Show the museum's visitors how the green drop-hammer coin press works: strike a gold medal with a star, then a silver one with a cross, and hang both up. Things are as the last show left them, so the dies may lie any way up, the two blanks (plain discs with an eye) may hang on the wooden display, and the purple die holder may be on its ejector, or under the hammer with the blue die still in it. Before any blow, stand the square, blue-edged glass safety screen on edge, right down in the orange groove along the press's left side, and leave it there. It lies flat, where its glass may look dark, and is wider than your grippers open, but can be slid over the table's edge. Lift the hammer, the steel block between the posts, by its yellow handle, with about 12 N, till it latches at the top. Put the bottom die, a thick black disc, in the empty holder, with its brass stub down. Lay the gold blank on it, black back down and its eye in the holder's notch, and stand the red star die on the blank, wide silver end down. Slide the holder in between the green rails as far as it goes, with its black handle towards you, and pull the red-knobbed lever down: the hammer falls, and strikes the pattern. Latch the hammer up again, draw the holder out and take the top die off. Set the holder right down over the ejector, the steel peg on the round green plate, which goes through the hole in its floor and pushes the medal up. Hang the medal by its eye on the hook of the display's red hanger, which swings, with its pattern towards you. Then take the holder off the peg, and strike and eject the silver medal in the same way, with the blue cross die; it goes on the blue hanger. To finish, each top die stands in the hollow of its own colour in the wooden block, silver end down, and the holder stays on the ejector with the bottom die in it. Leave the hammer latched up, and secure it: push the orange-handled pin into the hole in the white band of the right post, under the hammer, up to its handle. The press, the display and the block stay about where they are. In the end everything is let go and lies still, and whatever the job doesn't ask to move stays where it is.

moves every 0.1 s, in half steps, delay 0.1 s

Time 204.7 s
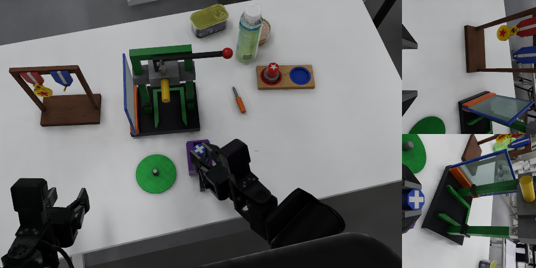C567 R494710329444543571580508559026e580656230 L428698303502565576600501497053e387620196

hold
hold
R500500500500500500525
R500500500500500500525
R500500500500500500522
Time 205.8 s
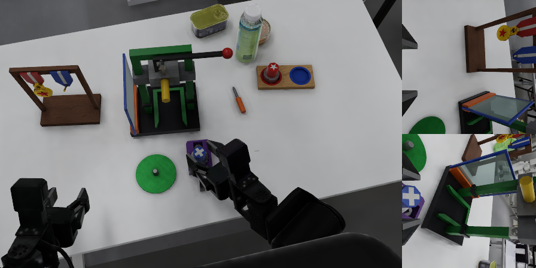C567 R494710329444543571580508559049e581656230 L428698303502565576600501497053e387620196

R520488473
R512494482
R511494486
R511494486
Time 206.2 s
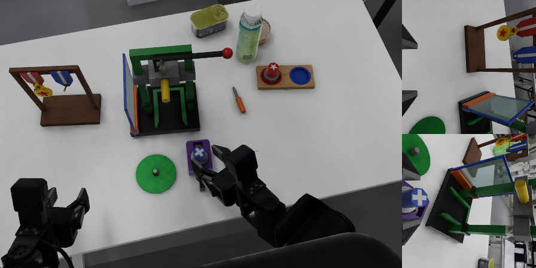C567 R497708325444543571580507559050e585655227 L428698303502565576600501497053e387620196

R511494486
R509494486
R511494488
R511494488
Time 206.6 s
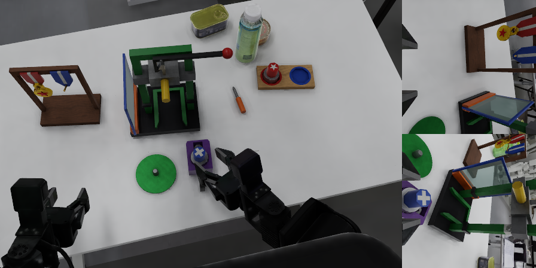C567 R498706322444543571580507559050e587654225 L428698303502565576600501497053e387620196

R511494488
R506498491
R503500496
hold
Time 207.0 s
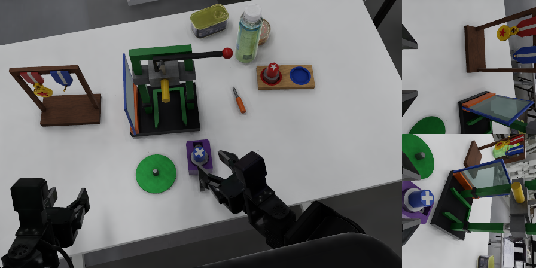C567 R500705321444543571580507559050e589653223 L428698303502565576600501497053e387620196

hold
R529496500496504497500 L512482480
R557492500493510494500 L527462461
R569490500493512493500 L532454454502500498500
R568492498493510493500 L538460455
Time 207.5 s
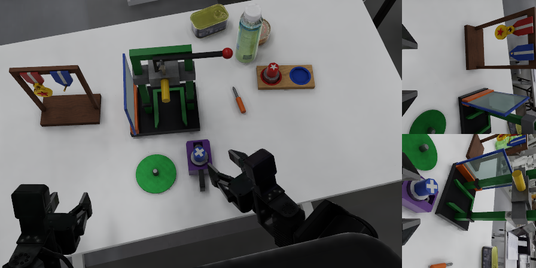C567 R507704321448547572583507555050e593652222 L431693298501564577600501498053e386617194

R567492500493510493500 L546466454500500500500
R567490500493510494500 L551466460
R567490500493510494500 L561480472502498500500
R569492500493512493500 L571492484
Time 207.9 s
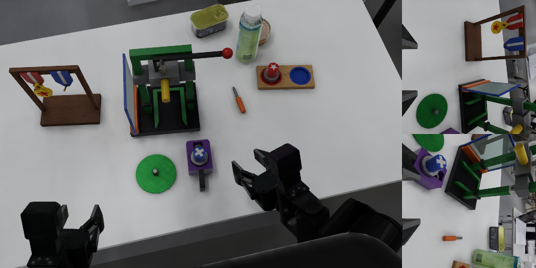C567 R521703321456552573587506549050e600648219 L439686290499563578600501500053e385614192

R567490500493512493500 L578496490501498496500
R566490497493510493500 L573498505503496496493
R569490500493510493500 L573510511502496498493
R567490500493512493500e517486479 L575512513504498499495
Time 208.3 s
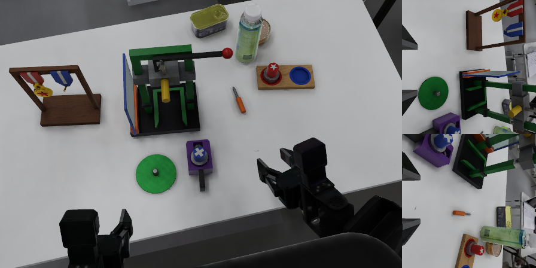C567 R534701321464558573591503542050e605644216 L453686289497563578600501502049e393626190

R567490500495512493500e515486479 L575512513
R567490500493512494500 L575514513502498498500
R568492498493510493500 L572512515502496498500
R541492500497506495500 L574514515502496498493
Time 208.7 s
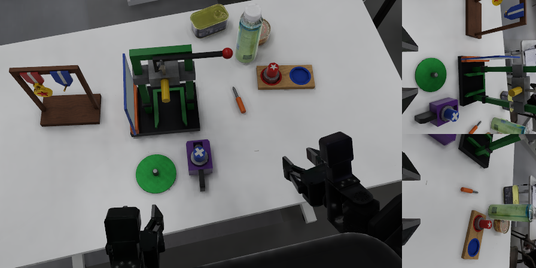C567 R548699321473563573594501534050e609641213 L467689291496561579600501505047e406639192

R513498499 L574516517504498499493
L572518517
L565526524502498500500
L559532533e571536521
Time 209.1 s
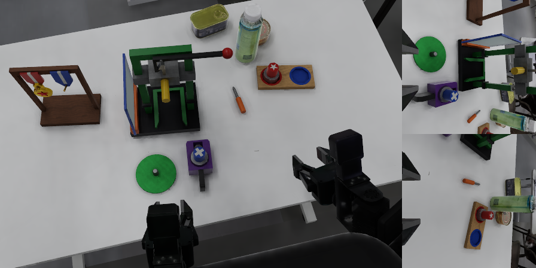C567 R551699321476565572595500532050e610640213 L481693294494559581600500507040e419649195

L556534534502498500500
L543538540
L533542546500498498500
L523538548
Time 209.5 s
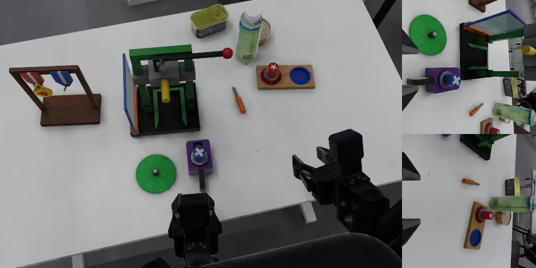C567 R551699321476565572595500532050e610640213 L491702301493559581600501508040e431654199

L516522532
L510518529
L508520528
L506520528504498501500
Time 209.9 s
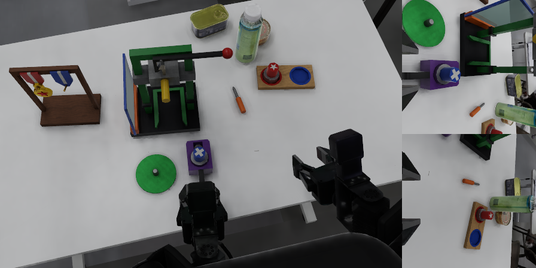C567 R551699321476565572595500532050e610640213 L494708307493559581600501509040e436656204

L505514524
L509512518e498500528
L505508515e492500529
L501506516
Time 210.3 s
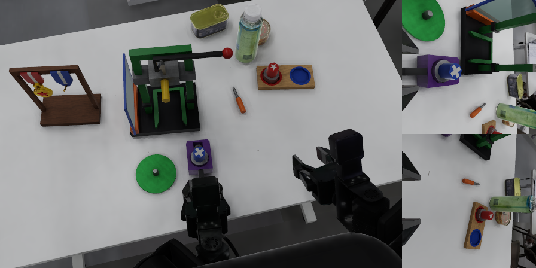C567 R551699321476565572595500532050e610640213 L495711310492558581600500510040e439656208

L499508514
L503508513
L505504513
L504500511e497498516
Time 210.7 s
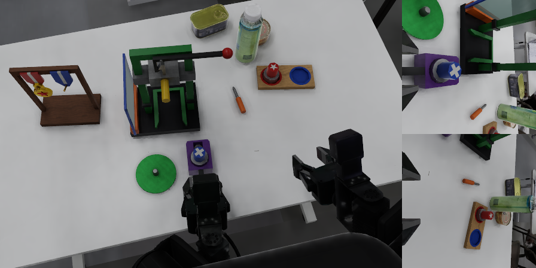C567 R551699321476565572595500532050e610640213 L495713312492558581600501510040e439656211

L503496507e493498513
L499496506
L497498504
L497500504
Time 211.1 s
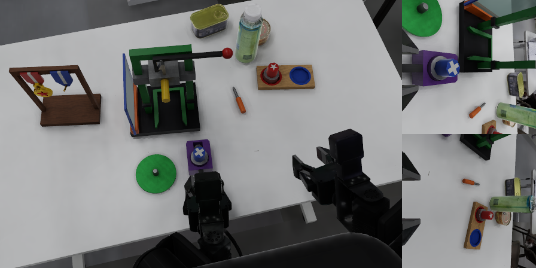C567 R551699321476565572595500532050e610640213 L496713313492558581600501510040e439656212

L498500502
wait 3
L498512502
L498522500
L500524498
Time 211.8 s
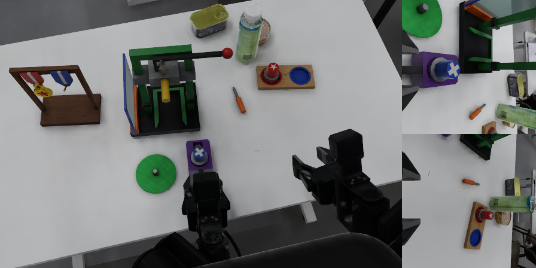C567 R551699321476565572595500532050e610640213 L495715314492557582600501510040e439656213

L504518499
L502514500e496498511
L502514500e495498513
L500514502
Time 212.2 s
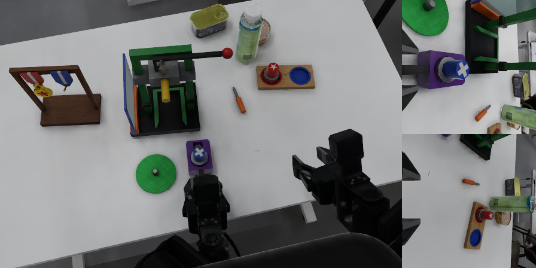C567 R551699321476565572595500532050e610640213 L495719313492558581600500510040e440656213

L500516500
L502508500500500498487
L504502501500500498487
L502500500500500500464e492498511
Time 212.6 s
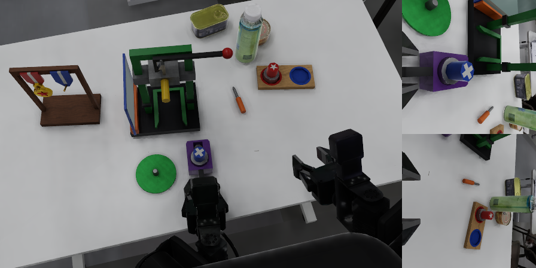C567 R551699321476565572595500532050e610640213 L495721313492557582600500510033e440656215

L502498498500500500470e489498514
L500498502500502500483
L500498502500502500489
L500498502500500500489
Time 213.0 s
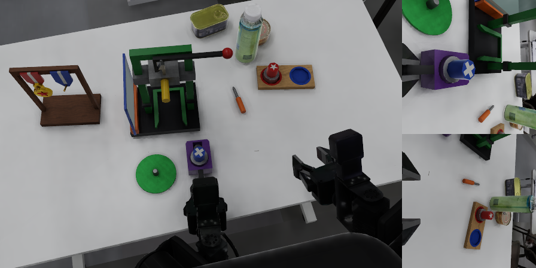C567 R551699321476565572595500532050e610640213 L495721313492558581600500510012e438656216

L500498500500500500489
hold
hold
hold
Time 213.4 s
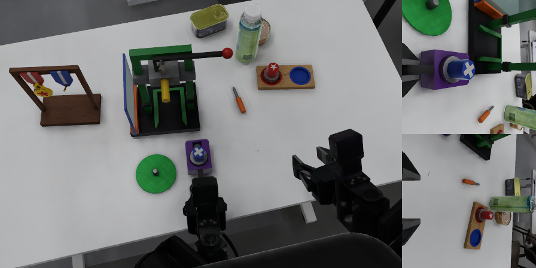C567 R551699321476565572595500532050e610640213 L495721313492558581600500510012e438656216

L500480502
L495462503
L472466517
L452482525
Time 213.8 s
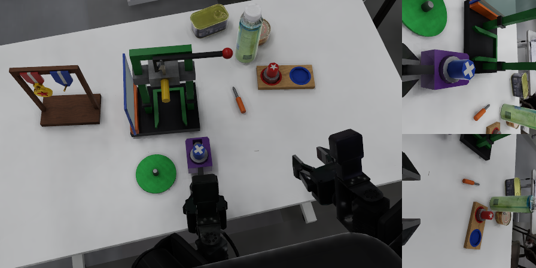C567 R551699321476565572595500532050e610640213 L495716314493558581600499509012e436655216

L446492526
L459496520
L468498518
L472500515
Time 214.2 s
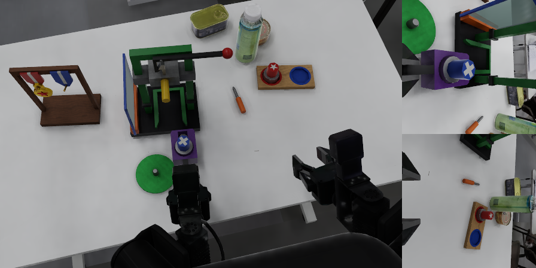C567 R551699321476565572595500532050e610640213 L486715318493558581600500509012e430654217

L477498512
L482498509
L484500509
L486500509
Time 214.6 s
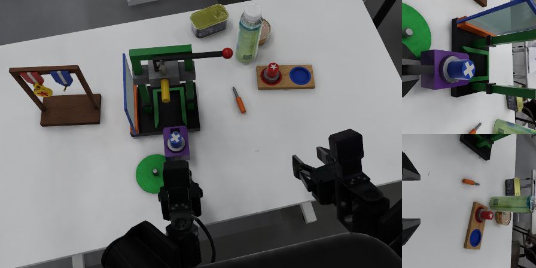C567 R551699321476565572595500532050e610640213 L482715320492558581600500509012e428653218

L484500509
L484502509
L489502506
L493500503
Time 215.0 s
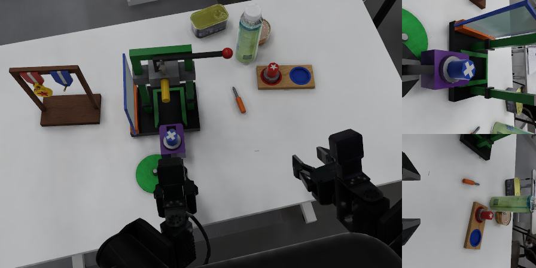C567 R551699321476565572595500532050e610640213 L480715321493558581600500509012e427653218

hold
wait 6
L499502514
L498502530
L498500540
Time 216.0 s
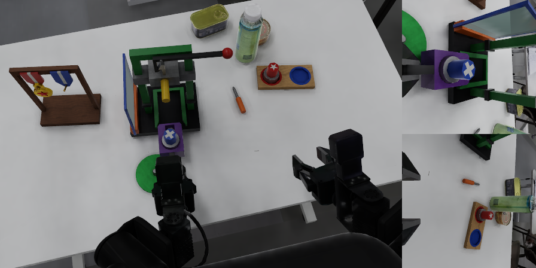C567 R551699321476565572595500532050e610640213 L479715323493558581600500509012e427653219

L497498542500502500490
L498498540
L496498540
L496498540
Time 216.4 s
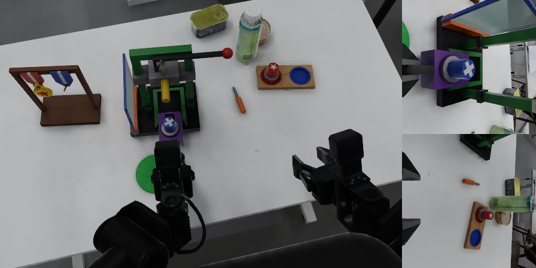C567 R551699321476565572595500532050e610640213 L478716330494558581600500508012e429652224

L498498540
L497498542
L496498540
L496498538
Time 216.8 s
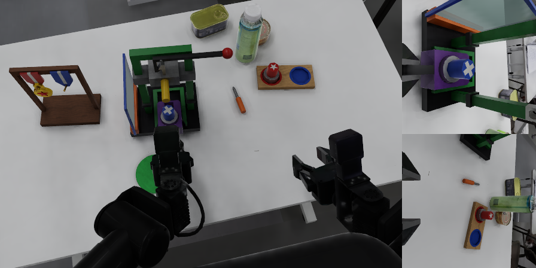C567 R551699321476565572595500532050e610640213 L478716338494558581600500508012e431652229

L497498534
L497498524
L498500520
L498500518
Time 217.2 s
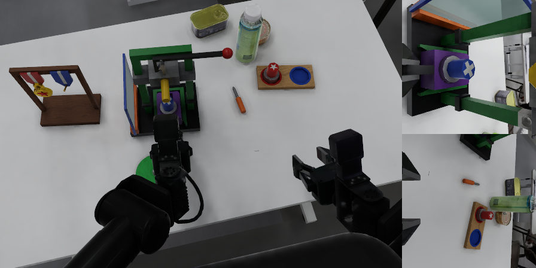C567 R551699321476565572595500532050e610640213 L477716343494558581600500508012e433651233

L499498514
L500500512e496492518
L499500514e496492520
L497500516
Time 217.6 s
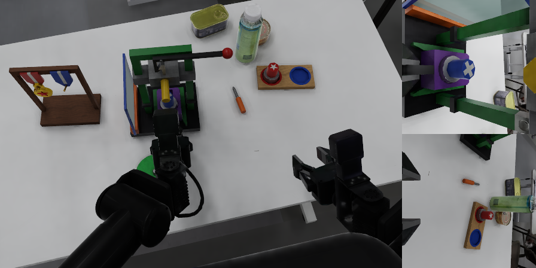C567 R551699321476565572595500532050e610640213 L477716346493558581600500508012e434650236

L497500516
L498500510
L499500504
L499500504
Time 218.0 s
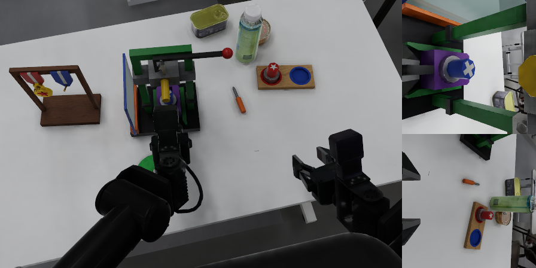C567 R551699321476565572595500532050e610640213 L477716348493558581600500508012e434649238

L499500504
L499500504
L497500504
L497500504
L499500504
R495472505502500500500 L499500504500500498523
R487442512504502501500 L498500502500500498523
R486424518506502501500 L498500500500498500518
R491446514
R488448518506502501500 L504498478
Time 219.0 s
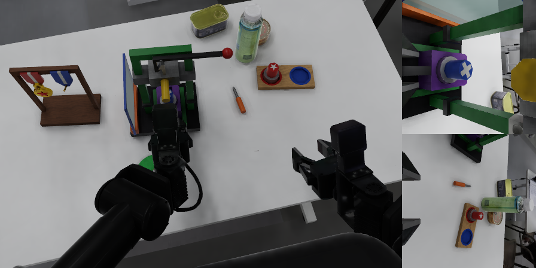C567 R549689322476563573595500531050e610640214 L477715348493558581600500508033e434649238

R484440519506502501500 L510492461
R478424526508502502500 L511496449
R488448520506502501500 L506504460
R481450525508502502493 L492502458e467496481
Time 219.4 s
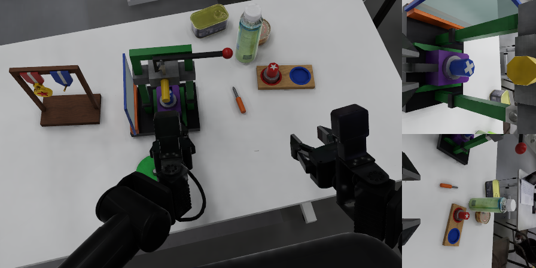C567 R546678325477561576595499530050e608643217 L478713343493557582600499509033e431650234

R475446530510504502493 L482496451e454494474
R464432537511504504495 L474490448498504502500
R474456525508502502500 L483494464
R471458531510502502492 L467498464
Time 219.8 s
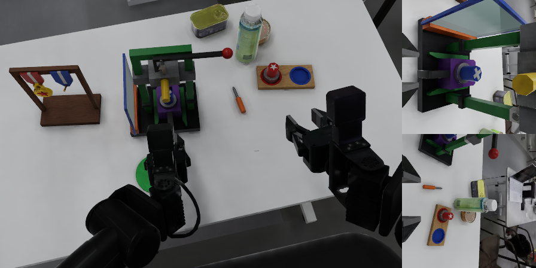C567 R542669331479557579596499527043e603646223 L476710335494558581600499508033e423649229

R466458538510506502492 L449494459496504501500
R456450544511506504494 L432494453495504503500
R469466530510502502500 L454496468
R469466530510504502491 L458496467496502501500
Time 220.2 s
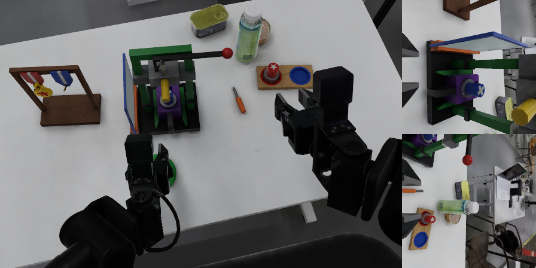C567 R535661337480551584597499524036e596650230 L466708329496559581600499506033e414646224

R464460537510506502491 L451492459496504501500
R454452544511504504494 L434492456495504503500
R469466530510502502500 L456498466
R469468530510504502490 L456494468496502501500e468478467
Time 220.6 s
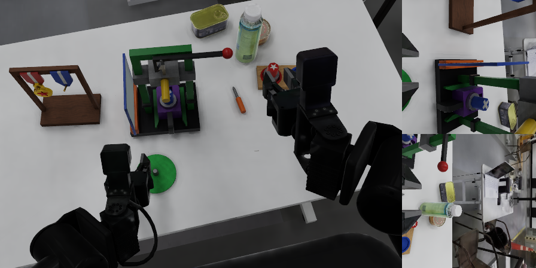C567 R529653344483545587598498520027e589652237 L457706322497560580600500504033e404640218

R463462539510506502490 L451488461
R454452546511506504494 L436490454495504503500
R469466530510504502500 L458498467
R465480532510504502492 L455492470
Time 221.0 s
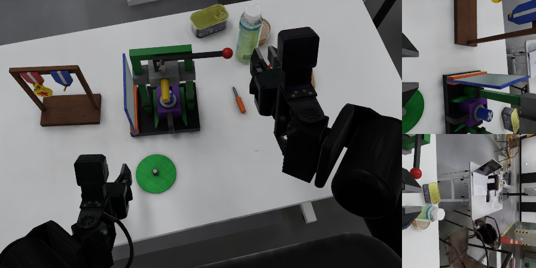C567 R522646351486539591599499516018e581653244 L448703316499562579600500501033e397634212

R456490544512506502492 L448488463498502500500
R449490547512504502494 L437488458496504501500
R463494531508502502500e491490535 L456494468
R475510521506502501500e503492523 L464494474
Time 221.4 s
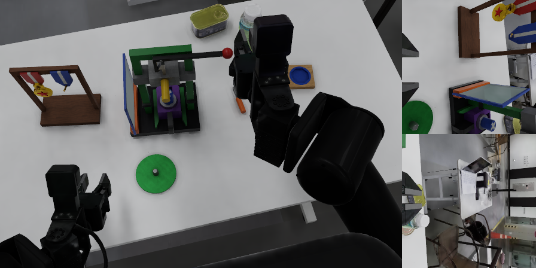C567 R514644358489532594599500512011e576653249 L438701310501563578600500499033e390626207

R484526519506502499500 L470494475498502502500
R485532515 L468496477
R487526512502502498500 L475496481
R490518510 L481498482
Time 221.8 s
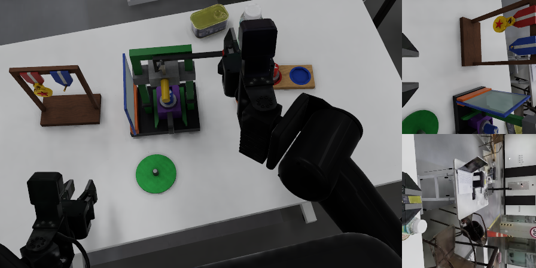C567 R511648362490528595599500510010e576652252 L433699306501563578600500498033e386620205

R488516508e509494514 L485498485498502500500
R492512509502500500500e513492517 L486498487
R496510509 L484498489
R494512507502500498500 L486498489
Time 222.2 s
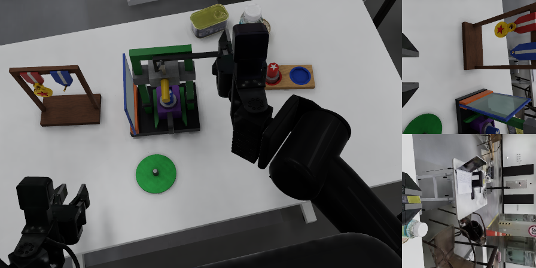C567 R509651363491527596600500510010e576651253 L429698304502563577600500497033e384616204

R494510507504502501500 L488498489
R495506505 L493500493
R498504502e508494510 L497502493
Re512494511 L499502496
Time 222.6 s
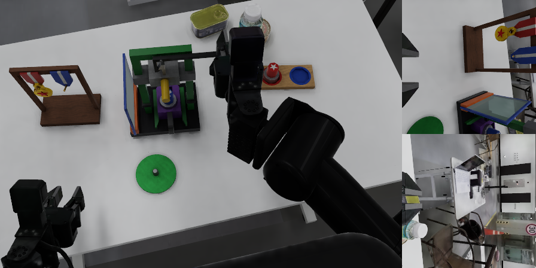C567 R508653364491526596600501509010e575651253 L428698303502563577600500497033e383614203

hold
hold
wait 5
R498512500
R496522499498498498500
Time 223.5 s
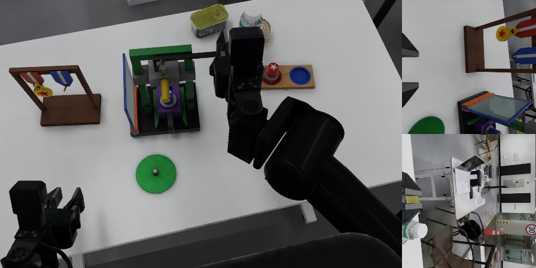C567 R508653364491525596600500509010e576651254 L428698302502564577600500497033e383614203

R496532499
R498534500
R498534498
R497532495
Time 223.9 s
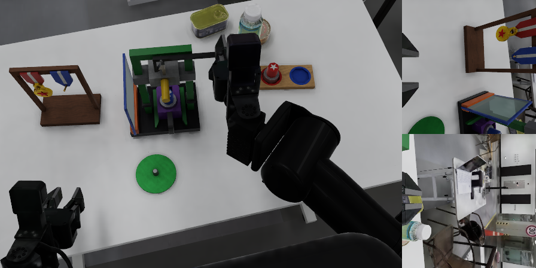C567 R508657365491525596600499510010e577651254 L428698302502564577600500497033e383614203

R495530495e505498503
R495522495e509496506
R496516497
R496514499
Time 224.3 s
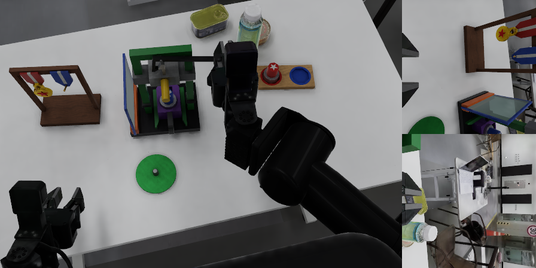C567 R507662364491526596600500510010e577651254 L428698302502564577600500497033e383614203

R496518499
R496516499
R496516497
R496510497
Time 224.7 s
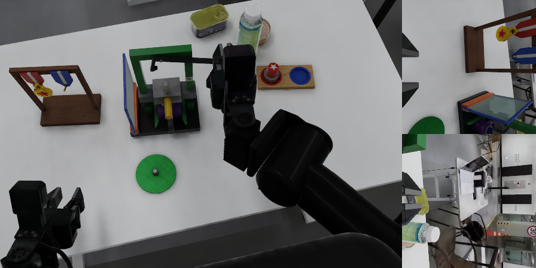C567 R507664365491526596600499510010e577651254 L428698302502564577600500497033e383614203

R498508498
R498506498
R498506498
R498504498
R498504498
R498504498
R498504498
hold
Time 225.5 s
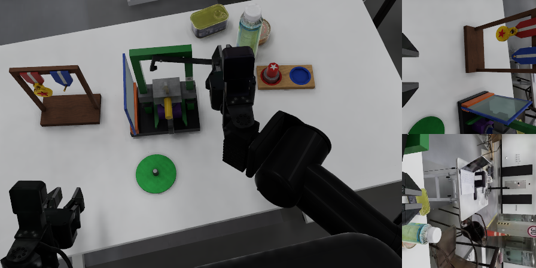C567 R507665365491526596600499510010e576651254 L428698302502564577600500497033e383614203

Re507496506
Re507496506
R502496502
R502496502
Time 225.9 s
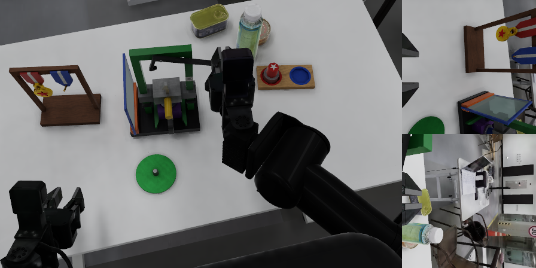C567 R507666364491527596600499510010e577651254 L428698302502564577600500497033e383614203

hold
R504464501 L525462519
R508434500 L549426541500498500500
R516436483 L560426555504498501500
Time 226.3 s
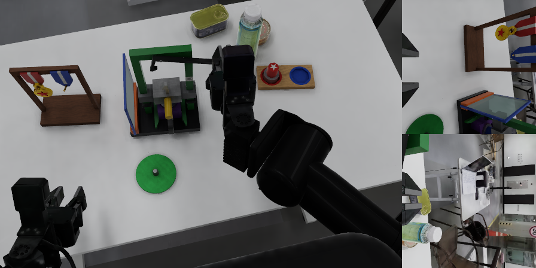C567 R507662364491527596600499510010e578650255 L430695304501565576600500499033e383615204

R522460464 L560450555506498499500
R524482452 L561468549504498499500
R516488464 L544476536
R522508464498498502500 L546484536504500499500
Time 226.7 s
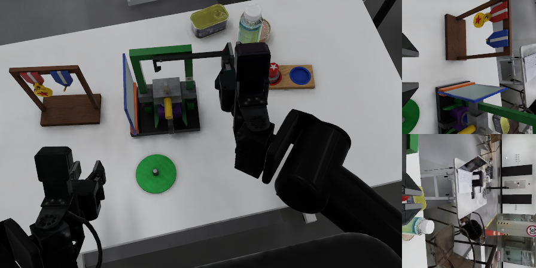C567 R511654358491526596600499510010e584650252 L441685313499563578600501501033e387622210

R532524456494496501500 L551492541504498501500
R541534451490496498500 L564494548
R528524465492498498500 L548494536502498498500
R529532469492496498500 L545492538502498500505
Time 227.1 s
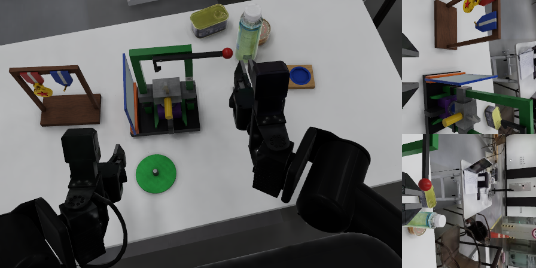C567 R517658350489530595599499512010e592649246 L450684321498561579600500503033e394630217

R535542468488494498500 L553496542502498500505
R544550466487494495500 L565492550504498499500
R532534476493496496500 L548496534
R532536474490496498500 L548502534
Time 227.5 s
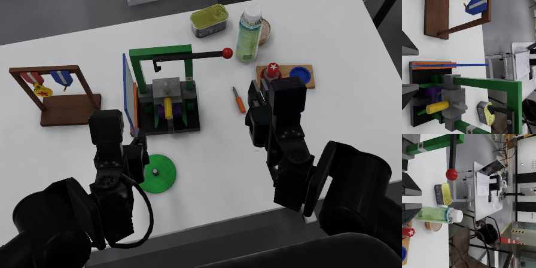C567 R523666344486537592599498516010e600647241 L460683328496560580600500506037e402637224

R535542468488494500500 L551512541502498502500
R544548466486494497500e538482465 L564514548504498501500e572538539
R530536474491496496500e524488472 L548510533e552526525
R530536474490496498500 L540524525500500500500
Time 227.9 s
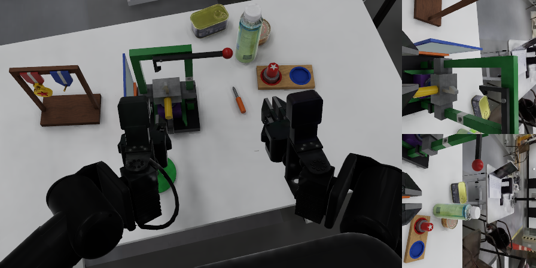C567 R530674339482544588598498520010e607643236 L469685336494558581600500507037e412643231

R535542468488494498500 L537542530502498502500
R546550465487494495500 L550552533
R530534475492496498500 L538534522
R532536474490496498500 L518510512
